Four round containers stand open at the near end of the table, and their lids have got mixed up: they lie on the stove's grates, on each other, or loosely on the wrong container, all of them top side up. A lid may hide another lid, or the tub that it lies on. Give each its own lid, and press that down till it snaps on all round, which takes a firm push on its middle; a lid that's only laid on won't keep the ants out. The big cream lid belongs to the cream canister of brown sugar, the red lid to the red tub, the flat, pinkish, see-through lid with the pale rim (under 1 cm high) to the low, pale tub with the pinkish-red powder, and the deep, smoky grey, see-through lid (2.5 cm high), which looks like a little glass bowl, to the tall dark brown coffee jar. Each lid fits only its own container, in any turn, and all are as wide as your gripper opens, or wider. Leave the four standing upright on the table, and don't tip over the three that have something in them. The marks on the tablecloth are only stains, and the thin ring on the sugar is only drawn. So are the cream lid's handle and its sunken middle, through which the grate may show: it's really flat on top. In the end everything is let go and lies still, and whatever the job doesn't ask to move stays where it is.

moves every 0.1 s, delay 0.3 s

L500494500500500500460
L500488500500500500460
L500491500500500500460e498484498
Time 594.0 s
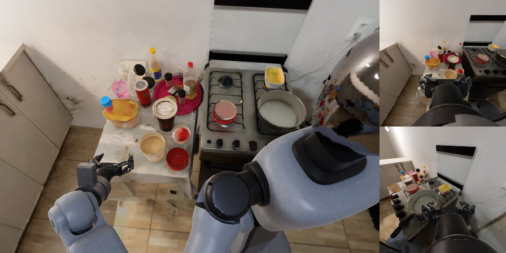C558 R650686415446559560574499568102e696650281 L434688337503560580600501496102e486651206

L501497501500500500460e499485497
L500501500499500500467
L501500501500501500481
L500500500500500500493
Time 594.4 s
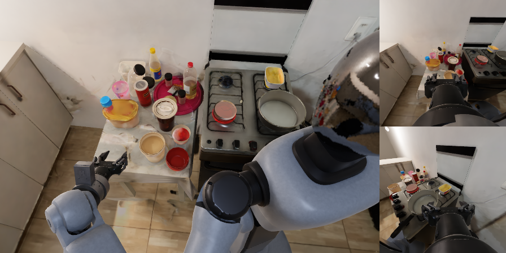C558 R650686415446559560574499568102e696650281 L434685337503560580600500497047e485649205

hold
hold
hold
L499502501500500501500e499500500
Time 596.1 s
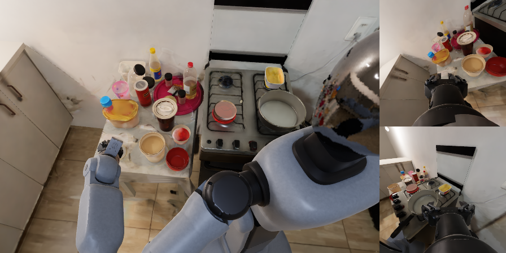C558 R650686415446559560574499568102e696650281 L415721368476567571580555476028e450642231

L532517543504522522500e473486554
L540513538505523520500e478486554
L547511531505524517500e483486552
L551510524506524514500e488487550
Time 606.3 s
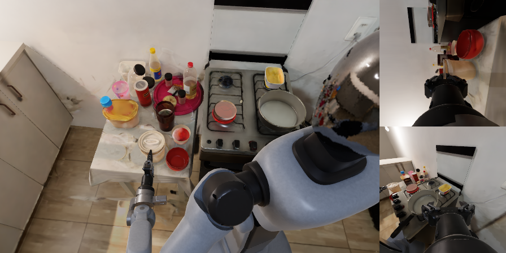C558 R650686415446559560574499568102e696650281 L452743365501510600497599490010e466671226

L499499496
L499500496
L499500498
hold
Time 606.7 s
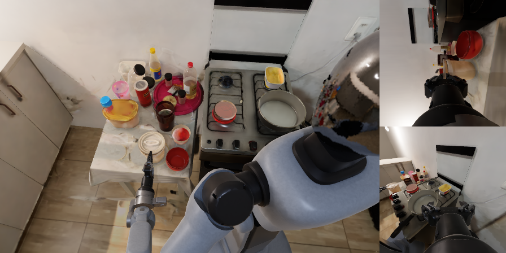C558 R650686415446559560574499568102e696650281 L452743364501510600497600490010e466671225

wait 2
L499500499501500500514
L499500499501500500509
L500500494500500500506
L501498490
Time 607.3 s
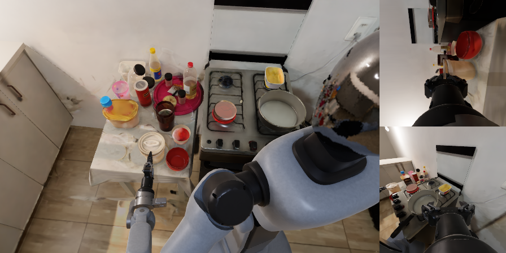C558 R650686415446559560574499568102e696650281 L452743363501509600497600491015e466670225

L501498487
L501496488
L501491493
L501487497
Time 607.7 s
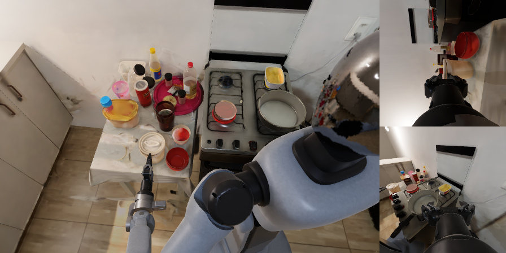C558 R650686415446559560574499568102e696650281 L451743360501509600497600491018e466669223

L501484499
L502485498
L502490500
L501496501
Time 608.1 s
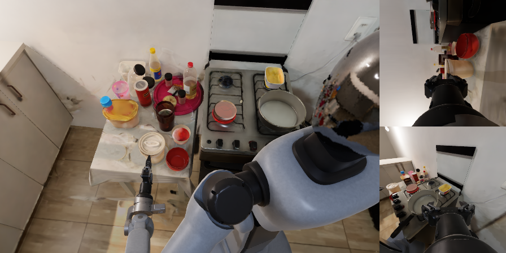C558 R650686415446559560574499568102e696650281 L451739357501509600497600491018e466665222

hold
hold
L500498505500500500510
L500497510500500500510
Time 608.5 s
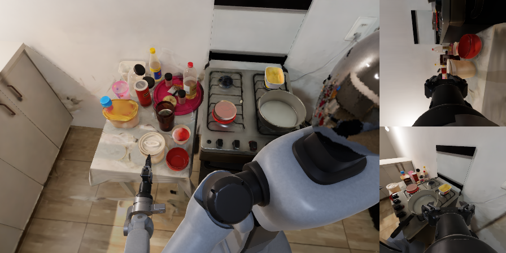C558 R650686415446559560574499568102e696650281 L452737357501509600497600491018e466663221

L501496513495500500506
L501498513490500500500
L503496513487501500500
L504496513484501500500
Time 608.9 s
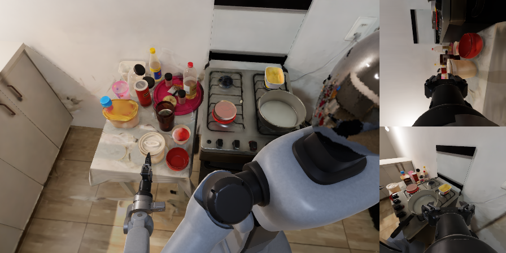C558 R650686415446559560574499568102e696650281 L451738359500514599497599486027e464661222

L505495513483501500500
L506494514483501500500
L505495514483501500500
L505494514484501500500
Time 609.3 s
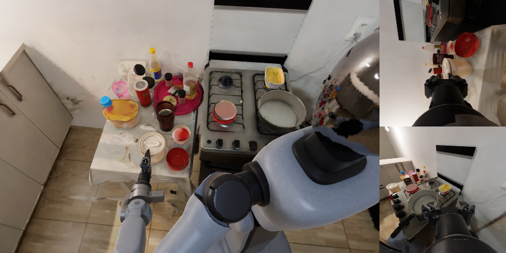C558 R650686415446559560574499568102e696650281 L451738364500537593497593463027e458652224

L504495513484501500500
L503496513483501500500
L502496514483501500500
L502495515484501501500
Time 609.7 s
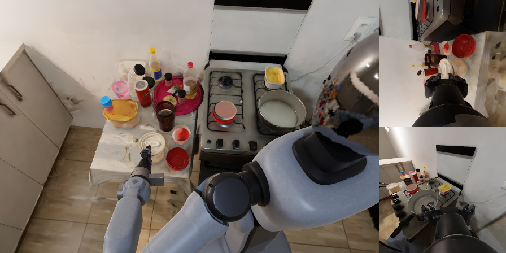C558 R650686415446559560574499568102e696650281 L451739368500561579498579439027e450646231

L501497514484501501500
L501497514483501501500
L497498513483501501500
L497497514483501501500
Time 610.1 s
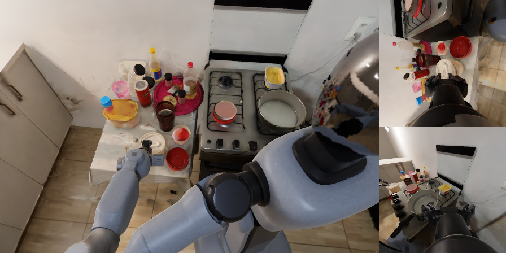C558 R650686415446559560574499568102e696650281 L453739372501580560498560420027e440640246

L495499513482500501500
L494498514483500502500
L493500513483500502500
L495501512482500501500
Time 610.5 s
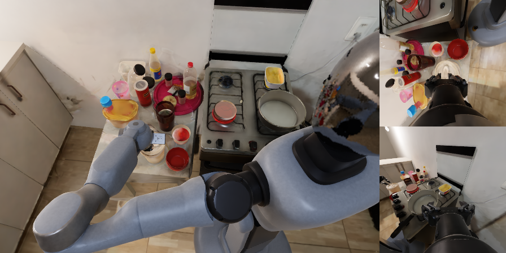C558 R650686415446559560574499568102e696650281 L454739376502593536497536407027e432630271

L494504511490499501500
L493507510
L496508501
L499505501
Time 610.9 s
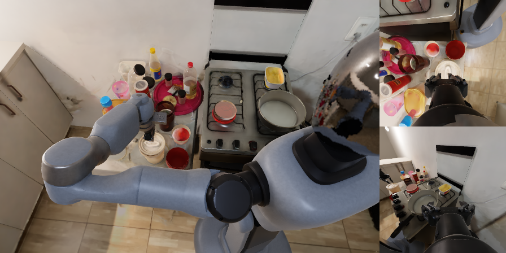C558 R650686415446559560574499568102e696650281 L453739381500599515496515401027e431620293

L499505501
L499506500
L499505500
L500504500
